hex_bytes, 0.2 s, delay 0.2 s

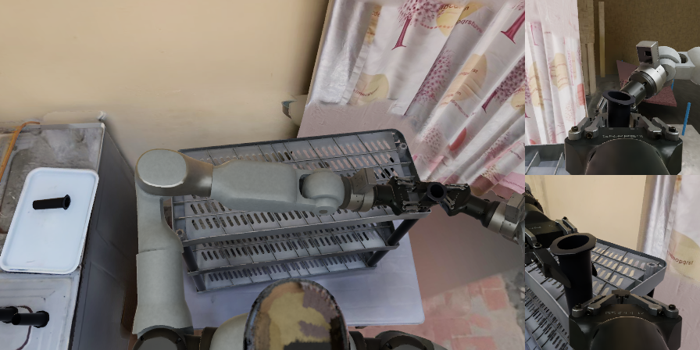R 433 970 475, -73 33 60, 63 -1 77, 0. L 436 913 410, 97 25 8, 9 -1 -100, 32. Camera 1510, 2 89 45, 100 -2 0

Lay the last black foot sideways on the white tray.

8058007FF800800800FFF8658027E4800800800FFF
